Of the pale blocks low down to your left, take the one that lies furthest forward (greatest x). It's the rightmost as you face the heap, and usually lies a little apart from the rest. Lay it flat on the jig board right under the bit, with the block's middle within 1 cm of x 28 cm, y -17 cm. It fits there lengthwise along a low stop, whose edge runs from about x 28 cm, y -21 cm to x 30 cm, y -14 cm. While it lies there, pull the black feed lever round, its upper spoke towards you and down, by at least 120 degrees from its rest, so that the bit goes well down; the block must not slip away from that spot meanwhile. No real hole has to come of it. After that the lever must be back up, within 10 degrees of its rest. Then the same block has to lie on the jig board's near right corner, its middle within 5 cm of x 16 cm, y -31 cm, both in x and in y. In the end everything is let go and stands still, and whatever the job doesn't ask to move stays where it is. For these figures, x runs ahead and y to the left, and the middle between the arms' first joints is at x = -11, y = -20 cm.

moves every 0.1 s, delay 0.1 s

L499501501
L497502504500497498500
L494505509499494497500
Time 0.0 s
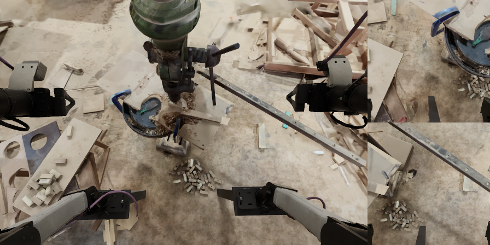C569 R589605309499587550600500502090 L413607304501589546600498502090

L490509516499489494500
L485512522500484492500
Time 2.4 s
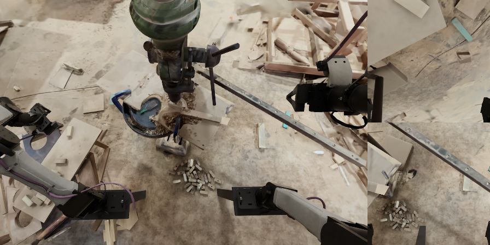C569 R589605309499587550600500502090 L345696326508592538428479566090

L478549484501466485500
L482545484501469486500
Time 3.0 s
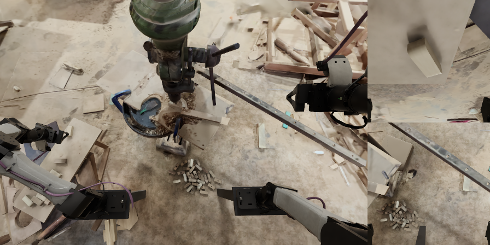C569 R589605309499587550600500502090 L337718317507591540404496527090

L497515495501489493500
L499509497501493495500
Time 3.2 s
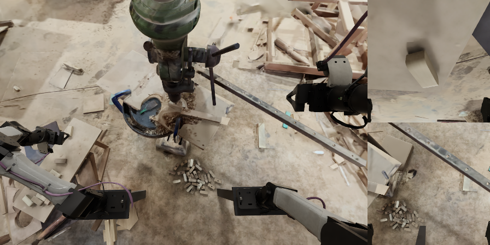C569 R589605309499587550600500502090 L336721315507591541402498520090

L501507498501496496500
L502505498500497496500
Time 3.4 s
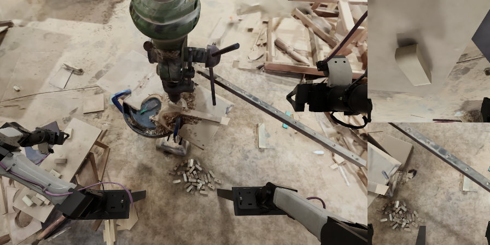C569 R589605309499587550600500502090 L335721315506591542402499518090

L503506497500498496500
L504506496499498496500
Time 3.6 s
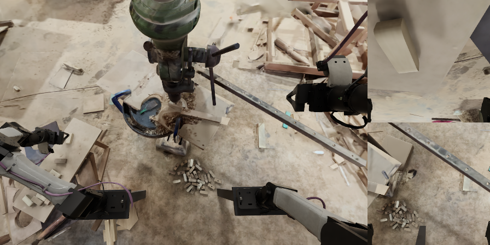C569 R589605309499587550600500502090 L335721316506590542401499517090

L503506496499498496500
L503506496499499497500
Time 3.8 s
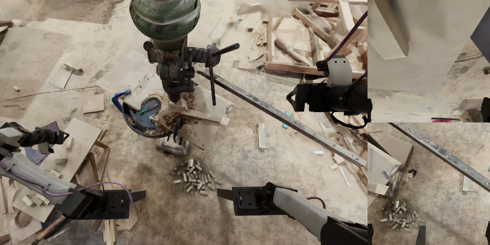C569 R589605309499587550600500502090 L335721316506590543401499517090

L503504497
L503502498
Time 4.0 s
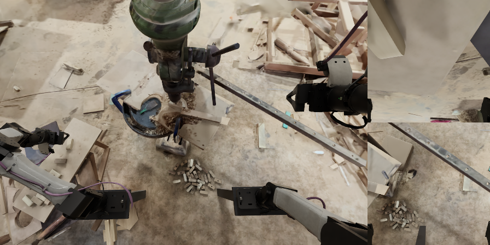C569 R589605309499587550600500502090 L335722315507590543401500516090

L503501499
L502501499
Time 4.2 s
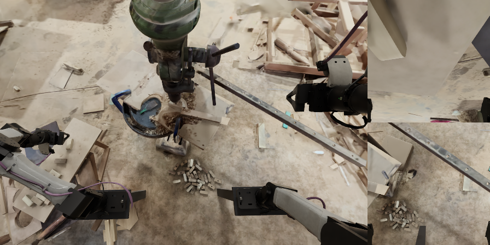C569 R589605309499587550600500502090 L335722315507590543401500516090

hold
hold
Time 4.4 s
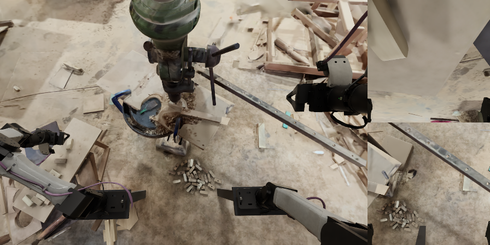C569 R589605309499587550600500502090 L335722315508590542401501516090

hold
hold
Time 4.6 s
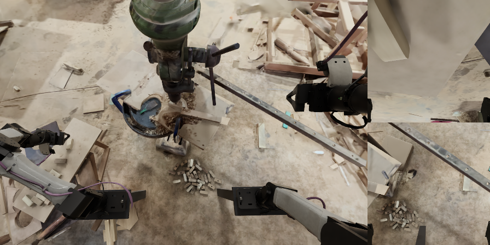C569 R589605309499587550600500502090 L335723315508590542401501516090

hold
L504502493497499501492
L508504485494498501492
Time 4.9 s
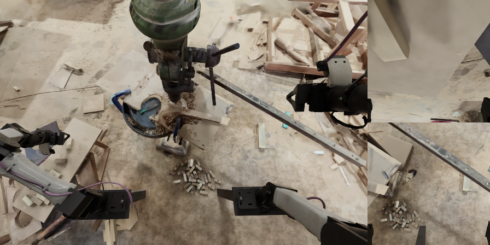C569 R589605309499587550600500502090 L335723315508590542401501516088

L514508472488497502483
L515508466485496503487
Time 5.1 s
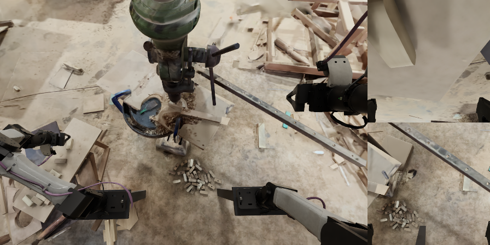C569 R589605309499587550600500502090 L339726311510592538401505515076

L505499475489497505493
L495494483491497508491
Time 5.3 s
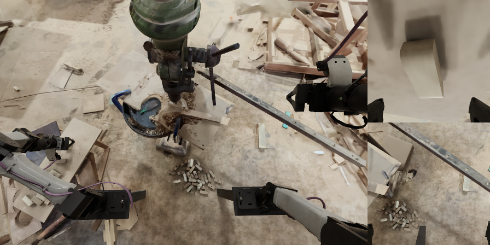C569 R589605309499587550600500502090 L345731304513595529401509513070

L489491488493498510491
L488489492495498509495
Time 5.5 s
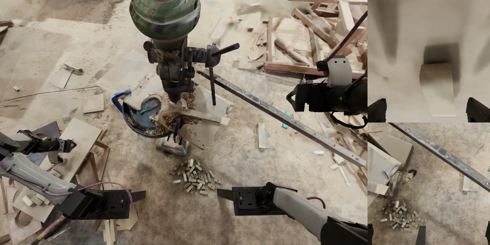C569 R589605309499587550600500502090 L345731303511596527401508512064

L489494496497498508500
L488497500499499507500
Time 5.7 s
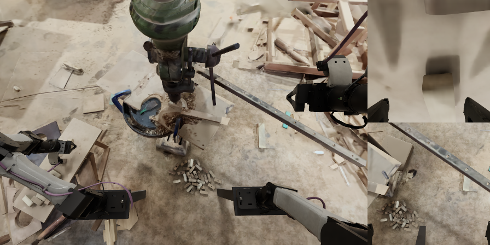C569 R589605309499587550600500502090 L345732301510597524401507511061

L489497501500499506500
L492501501500499505494
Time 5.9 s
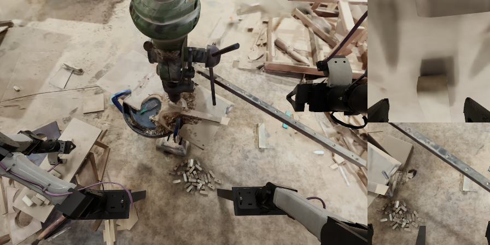C569 R589605309499587550600500502090 L344732301508597524401505511061

L494504500499499504494
L495507499499500503500
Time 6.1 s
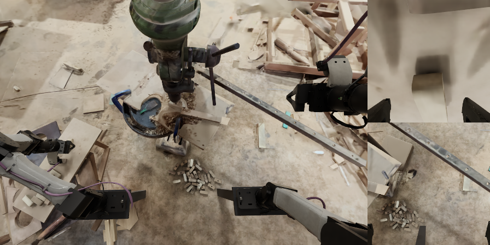C569 R589605309499587550600500502090 L343732301506597525401504511057

L497509498
L497509498
